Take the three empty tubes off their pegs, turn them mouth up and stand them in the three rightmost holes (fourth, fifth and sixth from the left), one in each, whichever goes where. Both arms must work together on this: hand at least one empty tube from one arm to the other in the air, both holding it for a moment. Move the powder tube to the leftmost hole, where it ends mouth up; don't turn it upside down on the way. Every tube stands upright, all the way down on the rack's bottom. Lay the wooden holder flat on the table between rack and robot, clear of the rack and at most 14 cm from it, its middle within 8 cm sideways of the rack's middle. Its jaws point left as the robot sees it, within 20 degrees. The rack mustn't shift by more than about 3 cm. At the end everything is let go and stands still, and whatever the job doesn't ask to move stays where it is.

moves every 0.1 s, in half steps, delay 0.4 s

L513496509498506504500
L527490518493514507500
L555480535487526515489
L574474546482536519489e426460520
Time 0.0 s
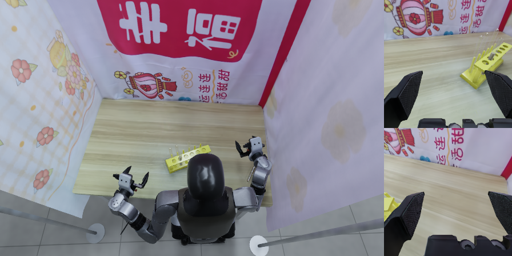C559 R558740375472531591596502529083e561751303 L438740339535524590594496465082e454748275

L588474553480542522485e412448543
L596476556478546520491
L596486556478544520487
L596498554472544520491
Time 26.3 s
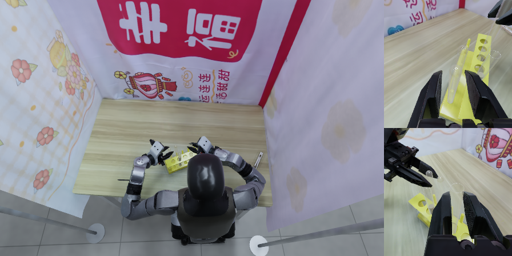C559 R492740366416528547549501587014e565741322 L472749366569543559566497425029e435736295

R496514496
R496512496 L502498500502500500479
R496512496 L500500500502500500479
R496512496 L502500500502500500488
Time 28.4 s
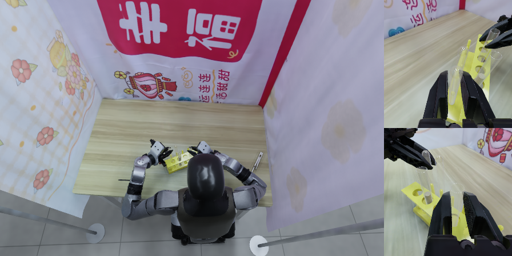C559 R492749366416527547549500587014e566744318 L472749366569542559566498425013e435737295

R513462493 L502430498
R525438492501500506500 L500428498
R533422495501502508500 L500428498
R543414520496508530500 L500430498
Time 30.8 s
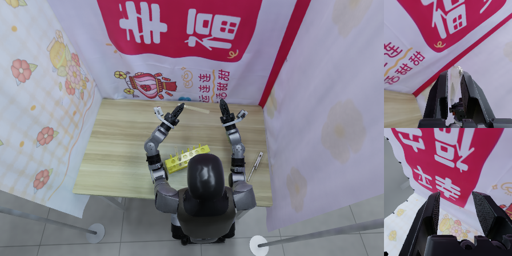C559 R530700404471451582502586551040e547745326 L489699400558466574521419446013e461740331

R492488497 L520482504504502494490
R492490497 L519478494508504503504
R494494500 L519478492508504503490
R496496500 L519478492508504503495
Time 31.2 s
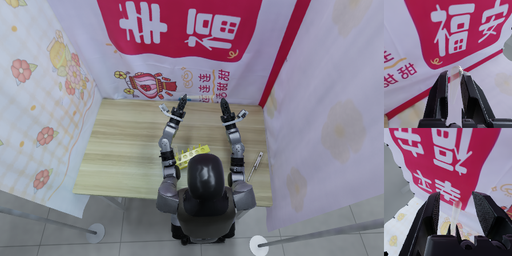C559 R531700405473451583500586550040e546745326 L491698410539456581501413452013e473740333

L519476492508504503495
L517480491506504502495
L513486493
L506494497
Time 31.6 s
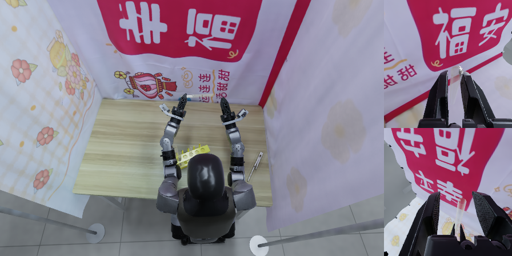C559 R531699405473450583499586551040e546745327 L491698411538456581501413452013e473740333

L504498498
hold
hold
hold
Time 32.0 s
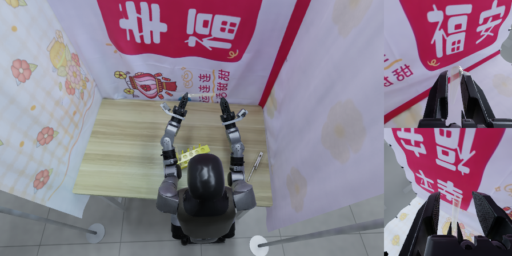C559 R531699405473450582499586551041e546745327 L492696410540454579501414449013e474739334

R485496507
R469492513
R460490519
R462494519
R468496517
R473500514
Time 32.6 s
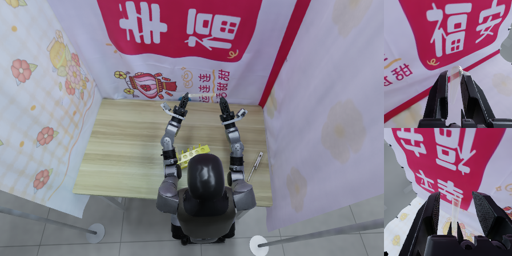C559 R529698405473450582498586552040e545744327 L493696410540454579501414449013e474739334

R481500508
R485500507
R483498507
R481496506
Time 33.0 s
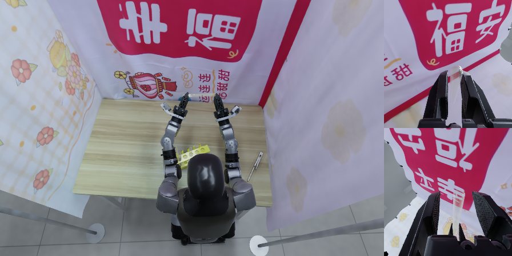C559 R523696408473450582497586552040e541742330 L493696410540454579501414449013e474739334

R481496506
R485496507
R490498505500500496468
R492500501500500496468
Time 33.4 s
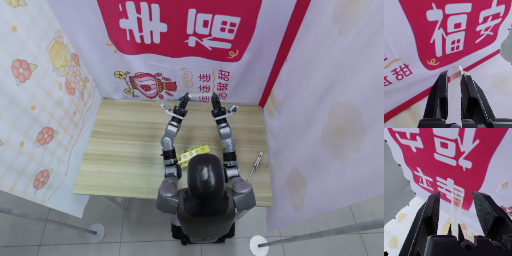C559 R520696410473450582498586551041e540741331 L493696410540454579501414449013e474739334

R494500500500500498480
R496498500500500498495
R496498500500500498495
R496498500500500498495
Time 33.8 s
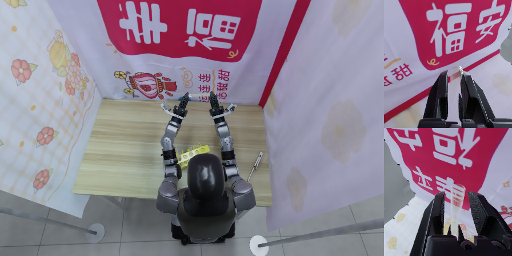C559 R519696411473450583498586551022e539740332 L493696410540454579501414449013e474739334

R496498500
R496498498
R496498498
R496498498
hold
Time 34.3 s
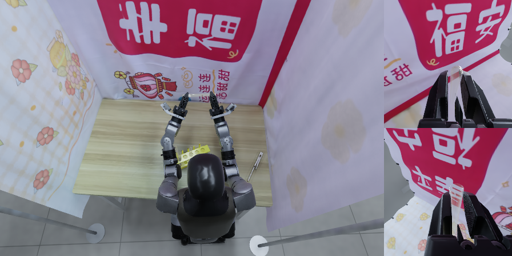C559 R518696411473451583499586551014e539740332 L493696410540454579501414449013e474739334

hold
L500500500500500500517
L498500500500500500517
R510500497502498494490 L481506490500500500512
